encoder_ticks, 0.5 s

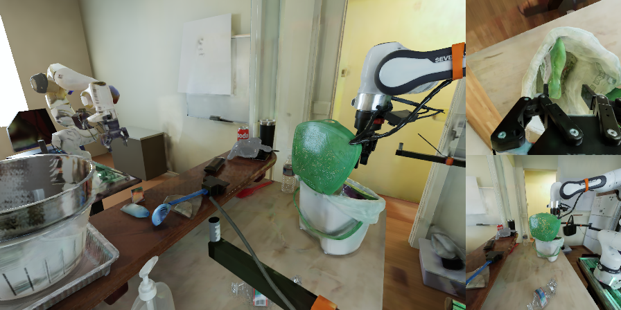R joints 13 -26 -34 -124 -12 103 -2, 401 -196 304, 1 4 -100, 24 97 4, 56. Camera 259 590 580, 61 -72 -34, -76 -65 0
2198,1756,1662,633,1912,3218,2024,56

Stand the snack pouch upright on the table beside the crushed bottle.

2214,1743,1649,617,1909,3230,2031,56
